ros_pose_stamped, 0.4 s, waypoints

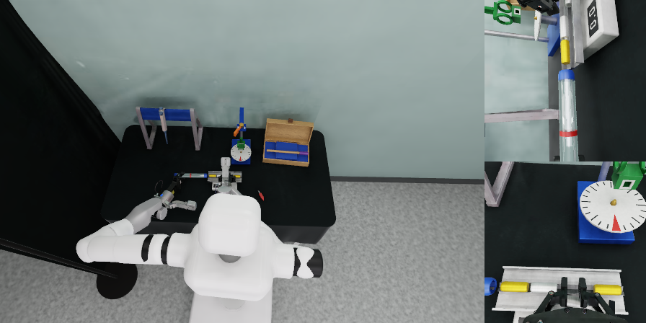R 471 76 72, 76 5 -65, 6 -100 0, 15. L 452 314 53, 92 -27 -29, -31 -1 -95, 24. Camera -157 -39 1333, 49 3 -87, 8 -100 1
right_pose: {position: {x: 0.4707, y: 0.0758, z: 0.0716}, orientation: {x: -0.907, y: -0.027, z: -0.421, w: 0.013}}
right_gripper: {position: 0.0148}
left_pose: {position: {x: 0.4520, y: 0.3136, z: 0.0528}, orientation: {x: -0.511, y: 0.621, z: -0.493, w: 0.331}}
left_gripper: {position: 0.0238}

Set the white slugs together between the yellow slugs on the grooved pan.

right_pose: {position: {x: 0.4716, y: 0.0759, z: 0.0613}, orientation: {x: -0.907, y: -0.027, z: -0.420, w: 0.013}}
right_gripper: {position: 0.0276}
left_pose: {position: {x: 0.4521, y: 0.3139, z: 0.0527}, orientation: {x: -0.511, y: 0.621, z: -0.493, w: 0.332}}
left_gripper: {position: 0.0050}
